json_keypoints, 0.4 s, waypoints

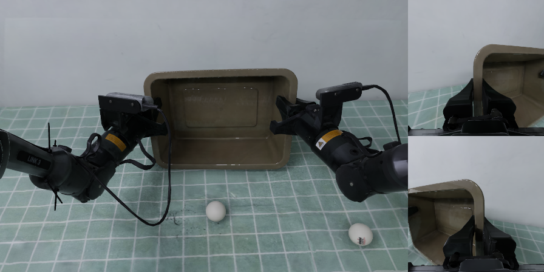R 474 -142 154, 93 35 -11, 34 -93 -9, 10. L 486 134 145, 91 -40 -6, -39 -91 16, 12. Camera 10 21 547, 68 1 -73, 0 -100 -2
{"right": {"points": [362.9, -184.1, 167.3, 469.2, -127.5, 155.1, 479.6, -156.0, 152.2]}, "left": {"points": [376.0, 182.6, 152.3, 479.3, 119.7, 147.7, 491.8, 148.6, 142.7]}}

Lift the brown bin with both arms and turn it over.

{"right": {"points": [361.1, -184.0, 165.2, 470.5, -136.1, 149.7, 476.7, -155.0, 147.7]}, "left": {"points": [377.2, 185.3, 156.5, 484.2, 130.0, 155.0, 491.8, 148.4, 152.9]}}
